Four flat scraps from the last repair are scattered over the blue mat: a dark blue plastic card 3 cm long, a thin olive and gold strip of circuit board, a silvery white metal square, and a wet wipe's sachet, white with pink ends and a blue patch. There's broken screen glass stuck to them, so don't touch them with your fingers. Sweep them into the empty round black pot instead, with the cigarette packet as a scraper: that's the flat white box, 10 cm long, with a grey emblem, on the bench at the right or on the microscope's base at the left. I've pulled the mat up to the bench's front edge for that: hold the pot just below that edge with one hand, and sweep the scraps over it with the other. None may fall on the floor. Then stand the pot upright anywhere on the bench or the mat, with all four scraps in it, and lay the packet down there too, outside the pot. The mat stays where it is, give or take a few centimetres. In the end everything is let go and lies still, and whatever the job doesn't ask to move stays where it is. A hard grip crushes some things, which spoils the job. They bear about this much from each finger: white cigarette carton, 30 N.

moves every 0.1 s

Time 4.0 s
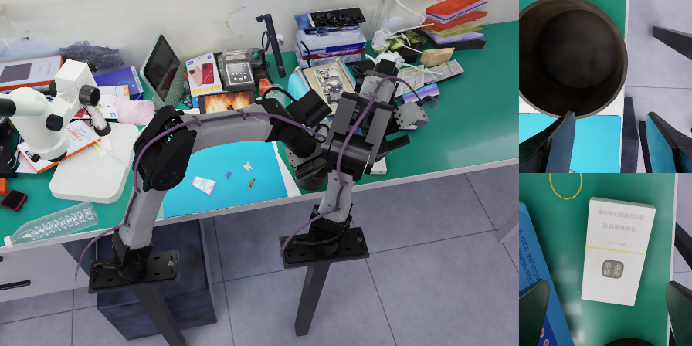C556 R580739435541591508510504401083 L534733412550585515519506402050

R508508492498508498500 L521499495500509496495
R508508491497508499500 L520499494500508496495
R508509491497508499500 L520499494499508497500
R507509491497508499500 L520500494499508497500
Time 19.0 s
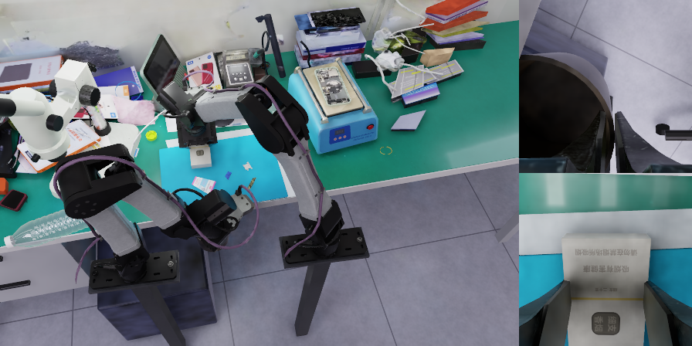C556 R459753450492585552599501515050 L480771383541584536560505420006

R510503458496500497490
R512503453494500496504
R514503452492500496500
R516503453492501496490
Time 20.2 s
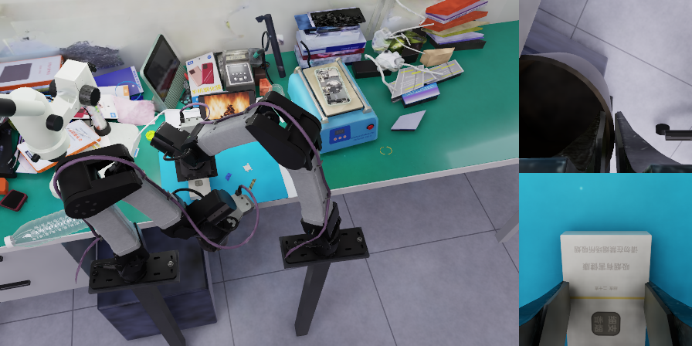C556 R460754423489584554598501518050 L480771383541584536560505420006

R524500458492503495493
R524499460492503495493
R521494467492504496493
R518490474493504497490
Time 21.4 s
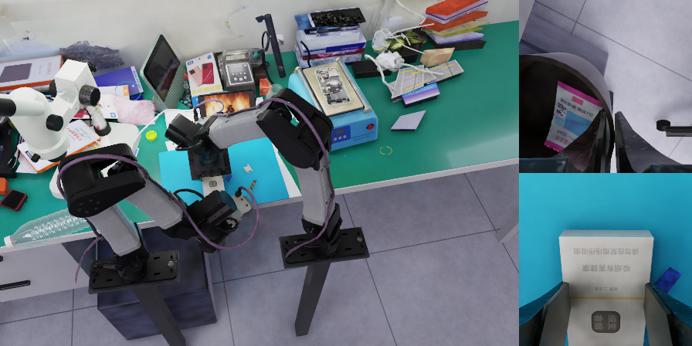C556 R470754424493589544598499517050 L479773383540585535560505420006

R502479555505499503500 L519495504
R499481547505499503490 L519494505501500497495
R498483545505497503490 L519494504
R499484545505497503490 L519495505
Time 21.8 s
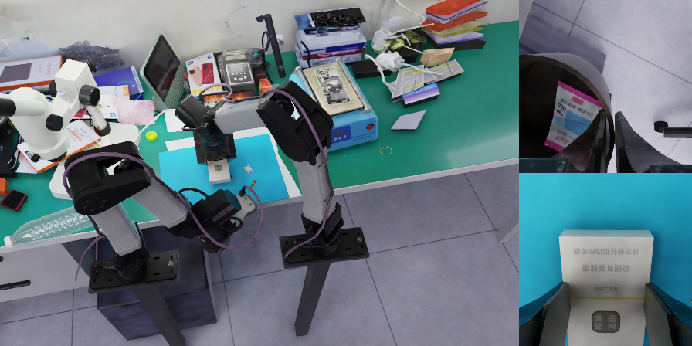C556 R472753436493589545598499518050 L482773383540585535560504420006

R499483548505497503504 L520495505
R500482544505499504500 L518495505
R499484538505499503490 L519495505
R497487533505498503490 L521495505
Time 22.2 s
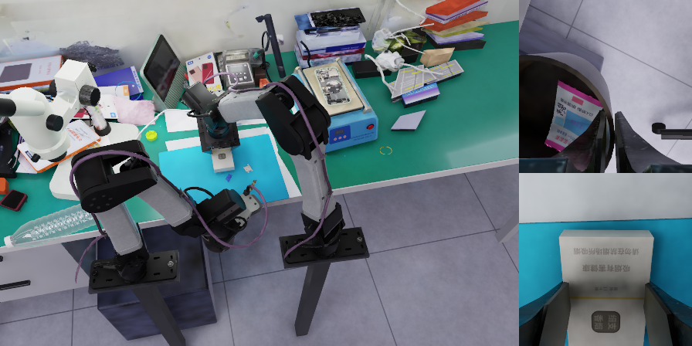C556 R474753445492589546598499519050 L484773383540585534560504420006

R496488530505499503490 L521495505
R497490524505500504504 L521494506502499498495
R497491520505501503500 L520495506
R497493518505501503490 L518496506
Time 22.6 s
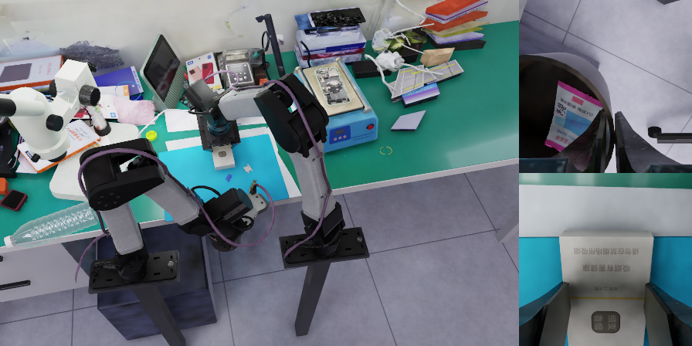C556 R474754448491589545598499521050 L489772384541585534559503419006

R497494517505502503490 L517496506
R497497516505502503490 L515496506
R497499515505502503504 L515496506
R497499515505502503500 L513496506
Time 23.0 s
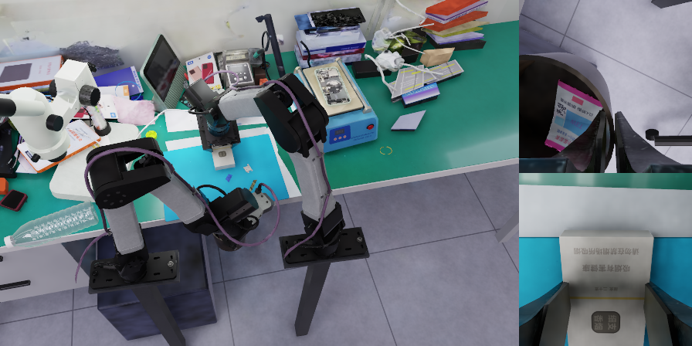C556 R474754448491589545598499522050 L492772384542585533559502419006

R498500514505502503490 L512496505
R498501514505502503490 L511497505
R498501514505502503490 L510497505
R498501514505502503504 L509497505
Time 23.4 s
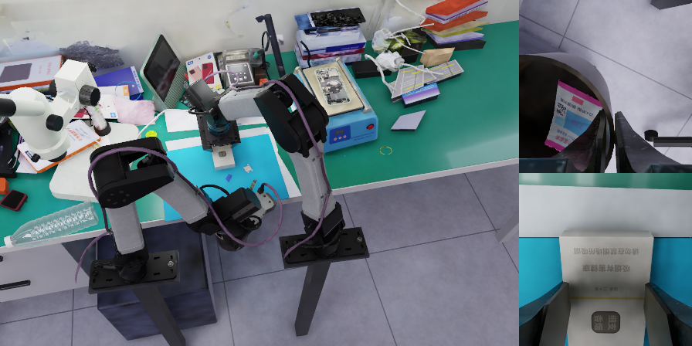C556 R474754448491589545598499522050 L493772384542585533559502419006

R498501514505502503500 L508496505503499500495
R498501514505502503490 L508496505503499500495
R498501514505502503490 L508496505
R498501514505502503490 L507496505
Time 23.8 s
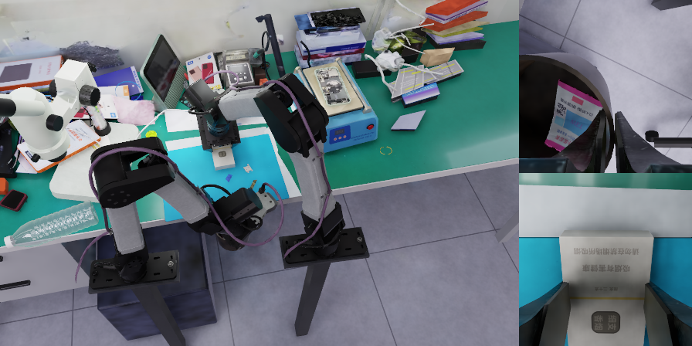C556 R474754448491589545598499522050 L494772385542584534559503420006

R498501514505502503504 L506497504
R498501513505502503500 L503498503
R498501514505502503490
R498501514505502503490
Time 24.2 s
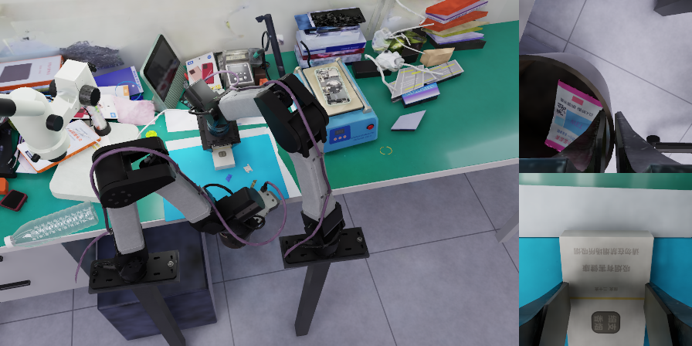C556 R474754448491589545598499522050 L495771385541584536560505420006

R498501513505502503490
R498501514505502503504
R498501514505502503500
R498501513505502503490
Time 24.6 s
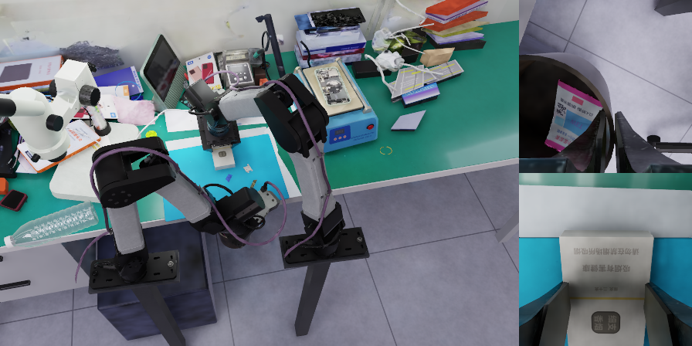C556 R474754448490589545598499522050 L495771386541584536560505420006

R498501513504502503490
R498500513504502503490 L500500499
R498500511503502502504 L500500498
R499499509502502502490 L500500497
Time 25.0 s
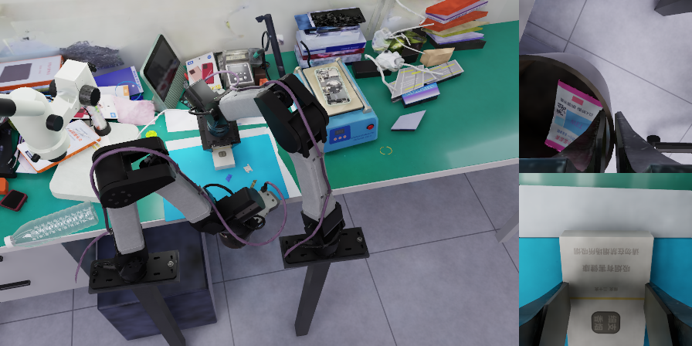C556 R474754448490589545598499522050 L495771385541584536560505420006

R501499504502502501493 L500500497
R503499498502502501493 L500500497
R505499491502502500493
R508499484502503500490
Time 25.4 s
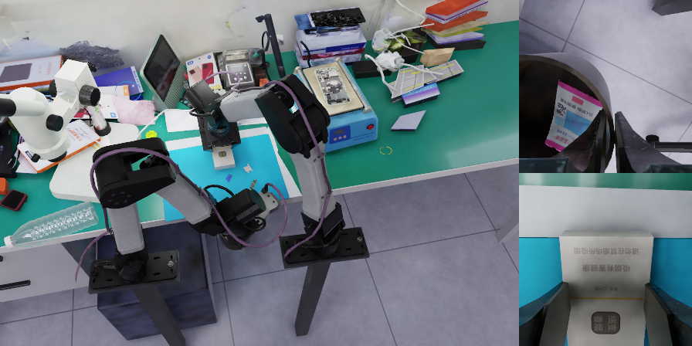C556 R474754448489587547598500522050 L496771384542584535560504420006

R510500476501503499490
R511500468499503498490
R513501461497502497490
R514500460496502497504
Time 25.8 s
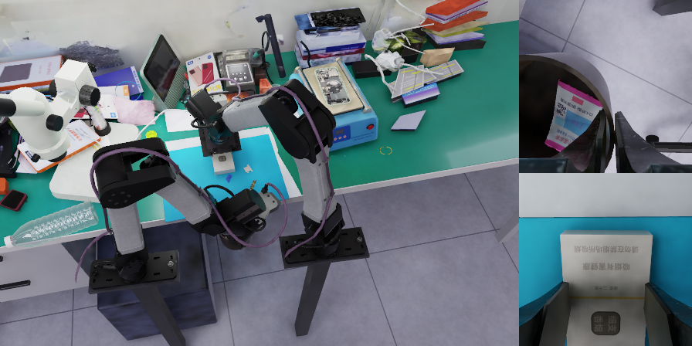C556 R475754443489585552598500521050 L496771384541584536560505420006

R516500458495502497500
R517500459494502497490
R518500459494503497490
R519500459493503497490
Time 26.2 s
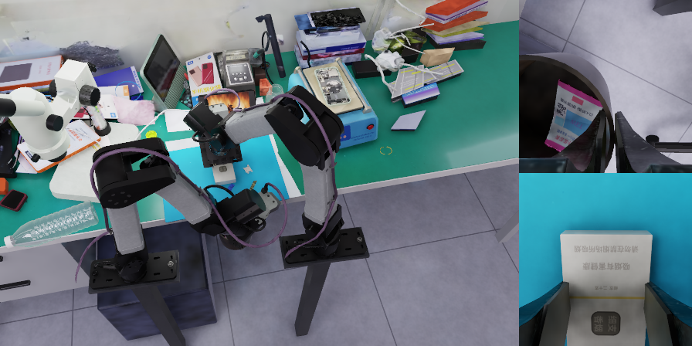C556 R475754435488584553598500521050 L496771384541584536560505420006

R519500458493503496504
R520500458493503496500
R521500458494503496490
R523500459494503496490
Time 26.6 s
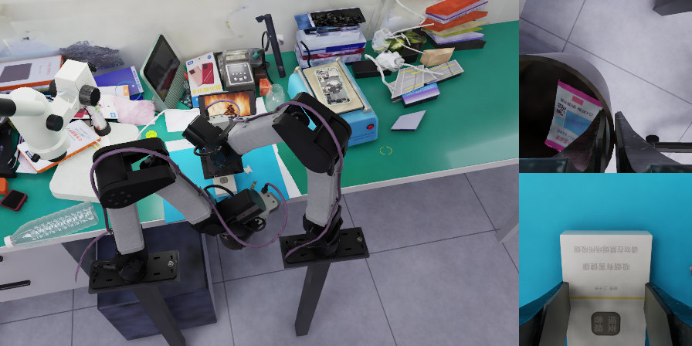C556 R476754425487584552597501522050 L496771384541584536560505420006

R523500460494503496490
R523500462494504495490
R522497466494504496490
R520494470494505497490
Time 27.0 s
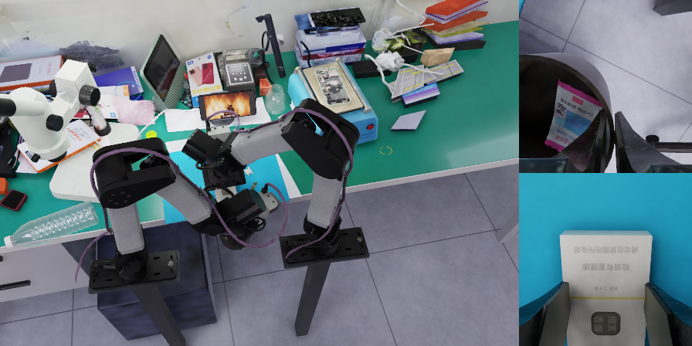C556 R478754416487585551597501523050 L496771384541584536560505420006

R519489482494505498490
R515484493495505499504
R514482514497505500500 L500500500
R513481530499505501490 L501500500
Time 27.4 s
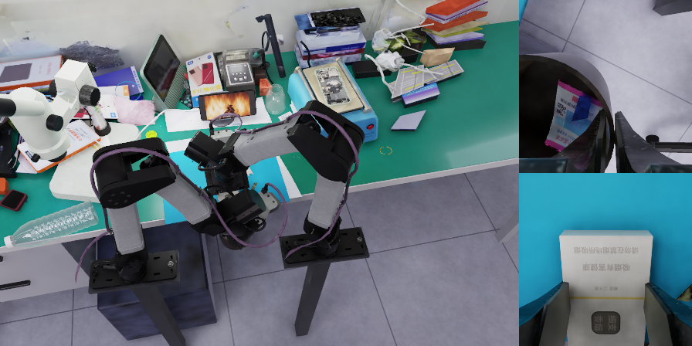C556 R481754413489588546598501521050 L496771384541584536560505420006

R512481537501505501490
R507480543503503501490 L504500501
R502482545503501502504 L506500501
R502483550503501502500 L508500502
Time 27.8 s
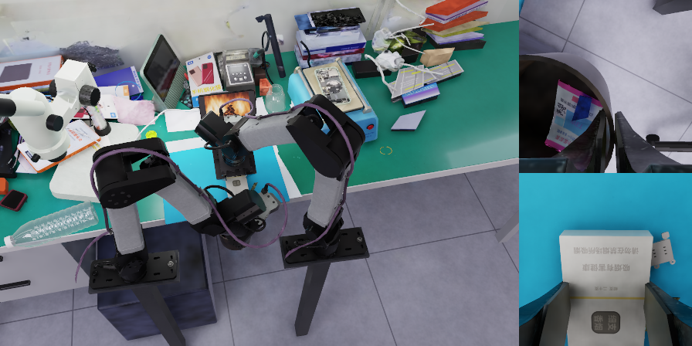C556 R485753423492589545599500517050 L496771384541584536560505420006

R500484542503501502490 L509500502
R498483543504500503490 L511500503
R497482547505500503490 L513499503
R499482555505501503504 L514499504
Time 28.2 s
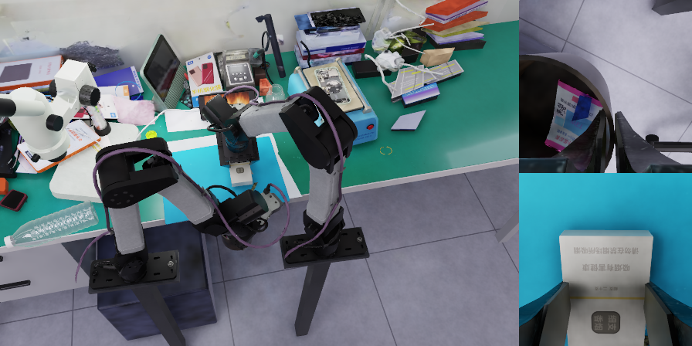C556 R488753433494590544599499515050 L497772384541584535560505420006

R499482547506501503500 L512499504
R499482546506501503490 L512500504
R500482546505501503490 L512500503
R500482550505501503490 L513501503
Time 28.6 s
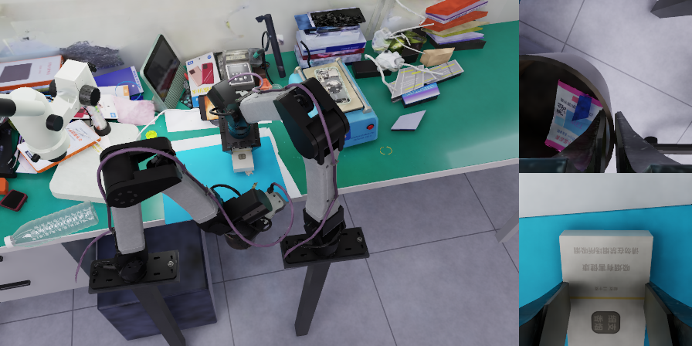C556 R489753446495589545599499513050 L499771385541584536560505420006

R502482545505502503504 L512500503
R501485537505501503500 L512500503
R499487532505501503490 L513500503
R499488531505501503490 L514500503
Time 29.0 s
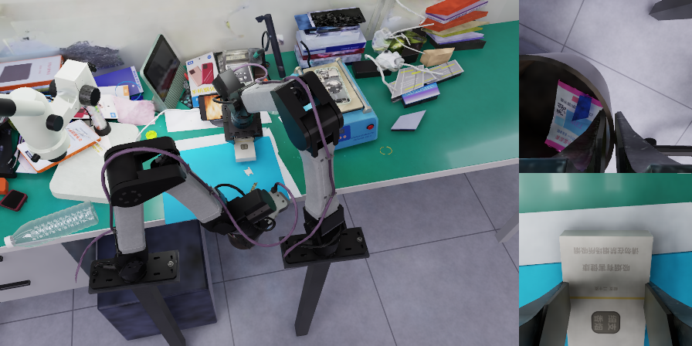C556 R490754454495589544599499512050 L502771385541584536560505420006

R499490525505501503490 L515500504
R498490520506501503504 L514500504
R498492517505502503500 L513501504
R499494515505502502490 L513501503
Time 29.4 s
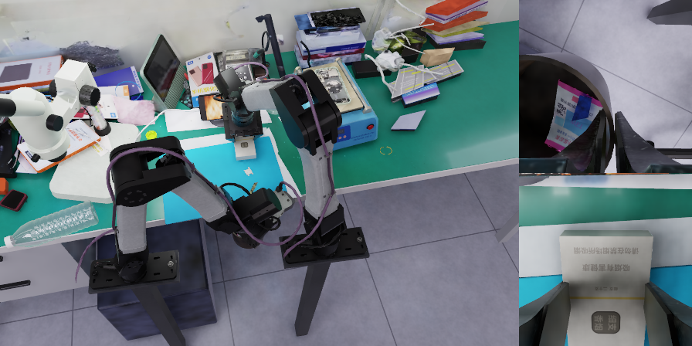C556 R490754456494589545599500513050 L505771385541584536560505420006

R500497513505502502490 L513501503
R499498513505502502490 L513500503
R500499512505502502504 L512500503
R500500512505502502500 L511500503
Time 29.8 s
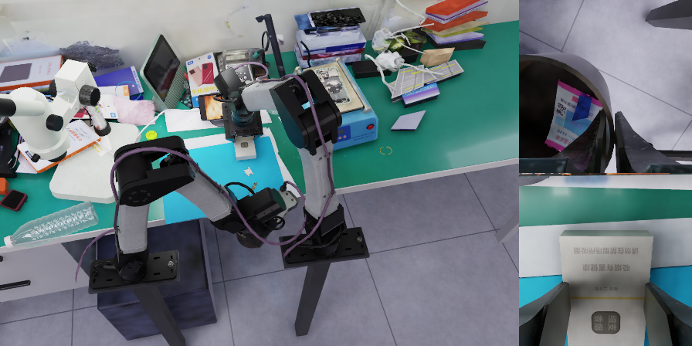C556 R490754456494589545599499513050 L507771386542584536560504420006

R500500512505503502490 L508501503
R500500512505503502490 L506501503
R500500512505503502490 L505501502
R500500512505503502504 L505501502
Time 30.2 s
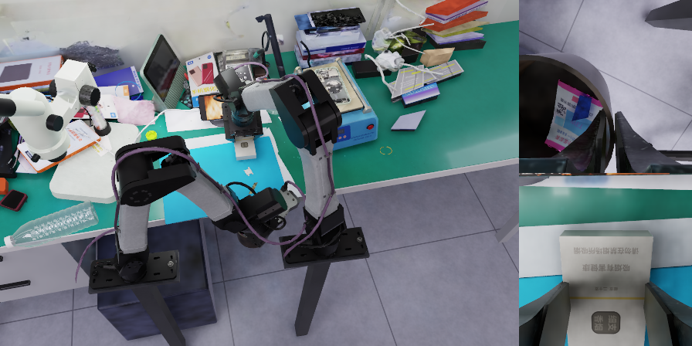C556 R490754456494589545599499513050 L507771386541584536560505420006

R500500512505503502500 L506501502
R500500512505503502490 L505501502
R500500512505503502490 L504500502
R500500512505503502490
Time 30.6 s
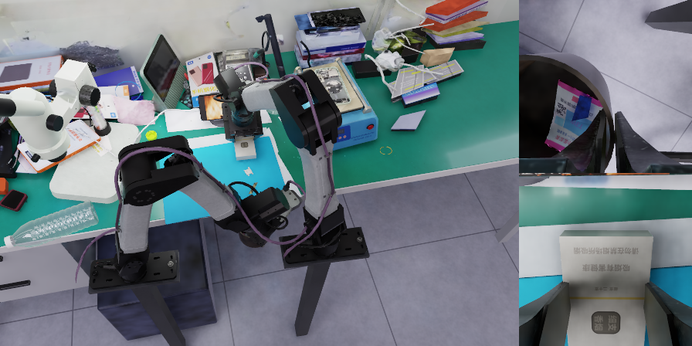C556 R490754456494589545599500513050 L509771386541584536560505420006

R501500512505503502504
R501500512505503502500
R501500512505503502490
R500500512505503502490
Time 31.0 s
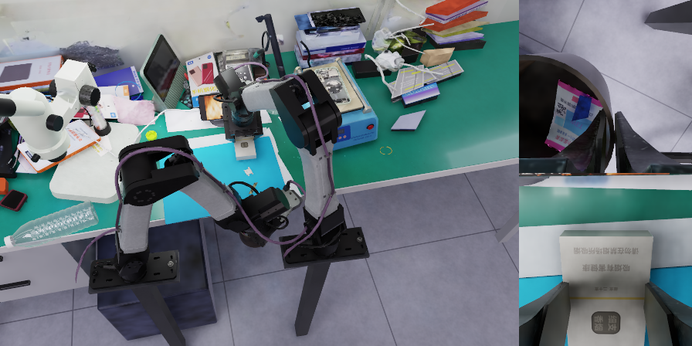C556 R490754456494589545599500513050 L509771386541584536560505420006

R500500511504503502490 L500500500
R500499510504503502504
R501499507503503502500 L500500499
R502499504503503501490 L500500498
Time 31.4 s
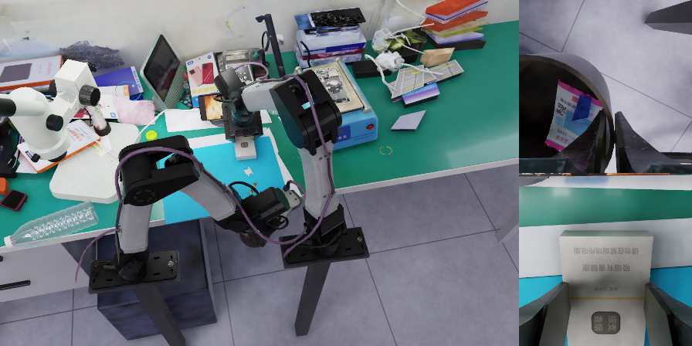C556 R490754456494589545599500513050 L509771386541584536560505420006

R503499498503503501490 L500500497
R505499493503503500490 L500500497
R506499485502503500504 L500500497
R508499477500503499500 L500500498
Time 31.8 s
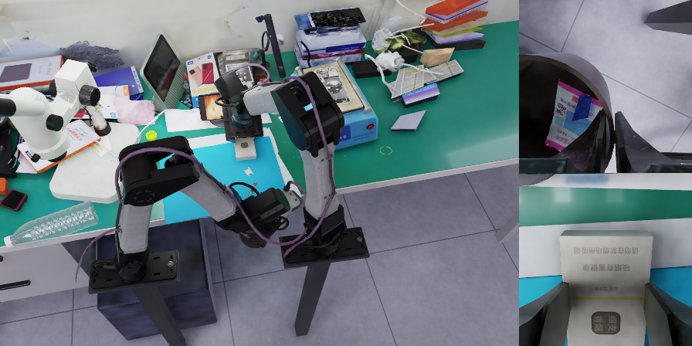C556 R490754456493587549599500513050 L509771386541584536560505420006

R508499469499503498490
R509499462497503498490
R511499458496503498490
R512499458495503498490
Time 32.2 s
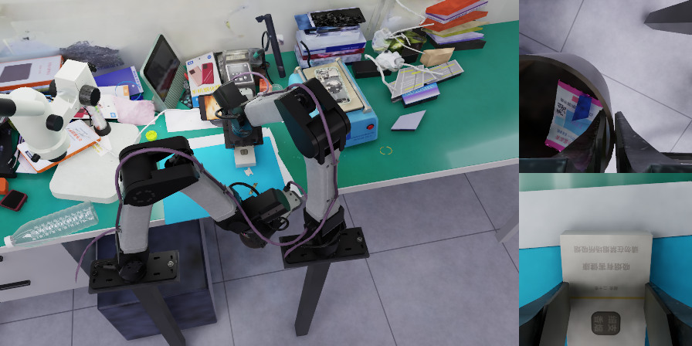C556 R490754449493585552599500513050 L509771386541584536560505420006

R513499458494503498504
R513499458494503498500
R514499458494503497490
R514500458494503497490
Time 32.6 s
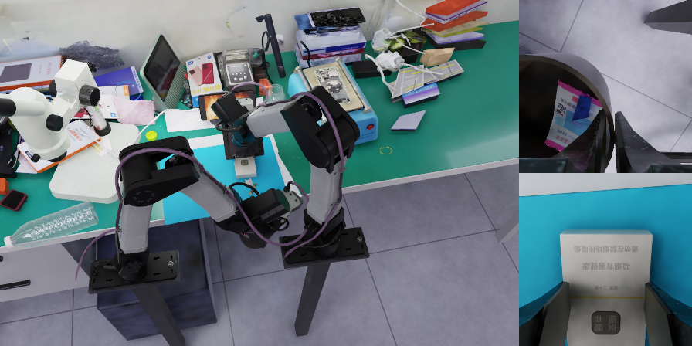C556 R490754439492585552599500514050 L509771385541584536560505420006

R515500458494503497490
R516500458494504497504
R517500458494504497500
R517500458494505497490
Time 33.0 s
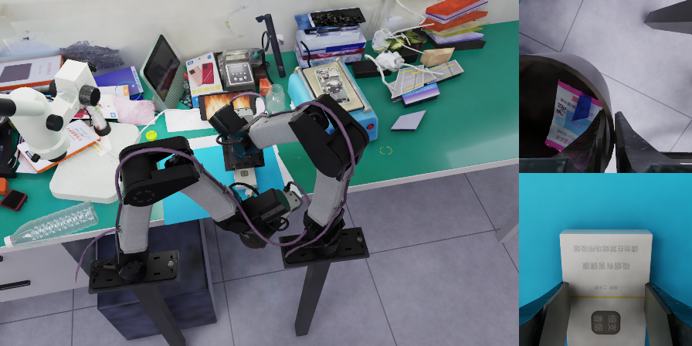C556 R490754430491585552599501515050 L509771385541584536560505420006

R519500459494505497490
R519500459495505497490
R520500460495505496504
R521500460495505495500
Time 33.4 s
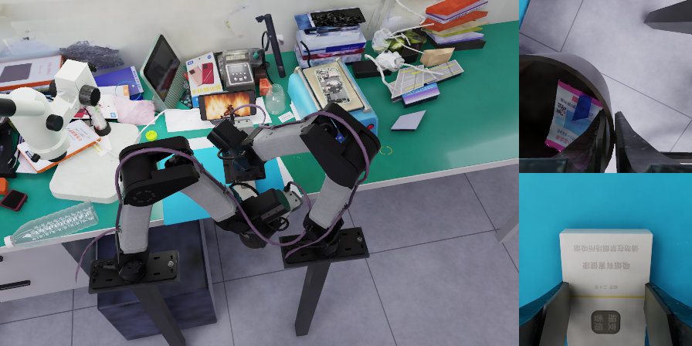C556 R491754420490586551599502516050 L509771385541584536560505420006

R521498465495506496490
R521496468495506496490
R519490478496506498490
R515485488497506499504
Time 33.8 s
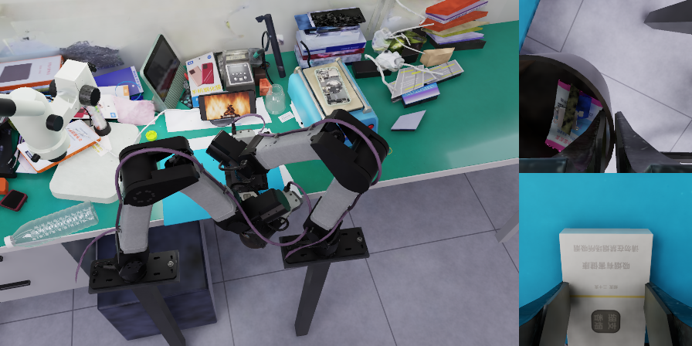C556 R493754412492588548599500515050 L509771385541584536560505420006

R514482510498505500500
R512480528500503502490
R508479531502502502490
R503479535503500502490
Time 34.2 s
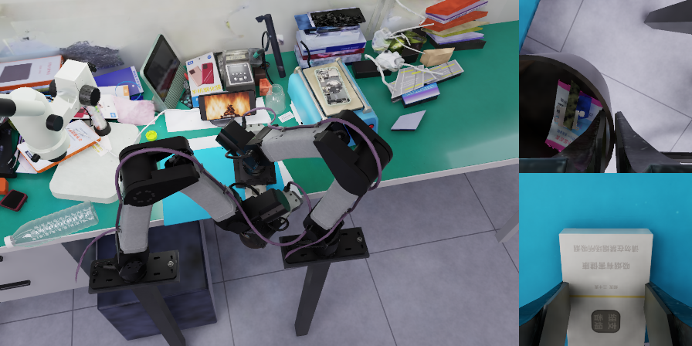C556 R499753416496589545599499510050 L509771385541584536560505420006

R498480534503497502490
R499482536503498503490
R499482535504498503490
R496482531505497503490
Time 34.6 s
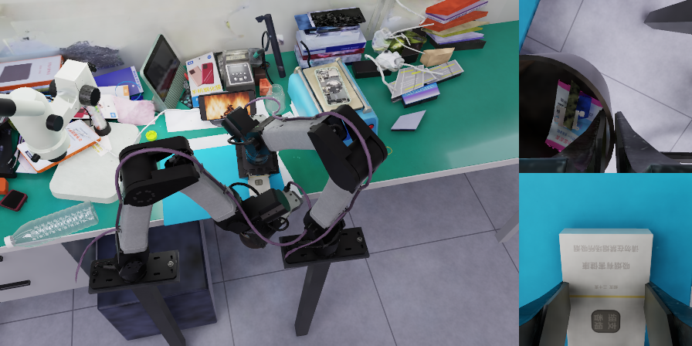C556 R501752423496590543599498512050 L509771385541584536560505420006

R494481528505498504490
R494482526506499504490
R495482524506500504504
R495482524506500504500
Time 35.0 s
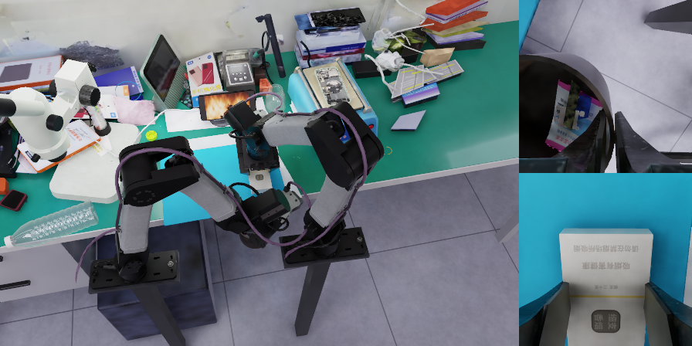C556 R501752427495590543599499515050 L509771385541584536560505420006

R495482524505500504490
R495481525505500504490
R495482523506500504490
R495482520506501504504
